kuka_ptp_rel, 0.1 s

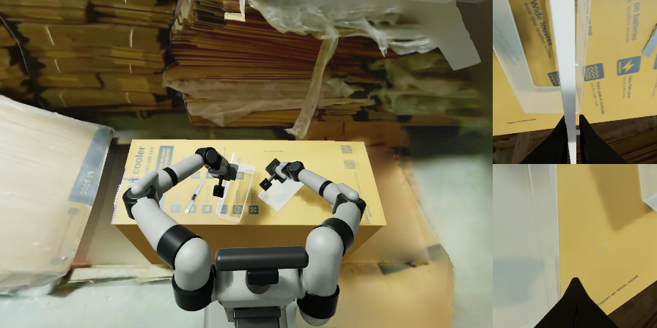R joints -49 31 -66 -71 -43 -5 -43, 555 -128 65, 36 10 -93, 63 71 32, 0. L joints -64 36 -70 -88 -69 -44 -40, 489 92 167, 31 -8 -95, 24 97 0, 10. Camera -155 47 1221, 55 -3 -83, -2 -100 2

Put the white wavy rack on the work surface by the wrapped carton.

R: PTP_REL {A1 0.01, A2 -2.90, A3 2.19, A4 4.49, A5 -1.31, A6 -1.71, A7 -1.28}
L: PTP_REL {A1 0.11, A2 1.18, A3 0.23, A4 0.60, A5 -0.91, A6 -0.33, A7 1.68}
L: GRIP(0.0)
